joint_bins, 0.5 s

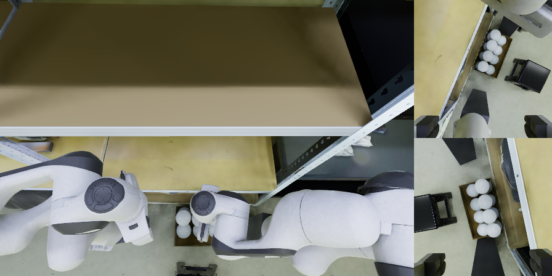R joints 1 -21 0 -166 0 141 45, 57 -63 178, -1 -7 -100, 99 -17 0, 78. L joints 4 -62 -1 -160 -1 98 34, 48 147 375, 1 0 -100, -92 -40 0, 78. Camera -23 -48 1092, 41 0 -91, 2 -100 1

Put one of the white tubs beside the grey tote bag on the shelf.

129 168 129 127 124 162 125 255 136 103 126 137 125 96 113 255
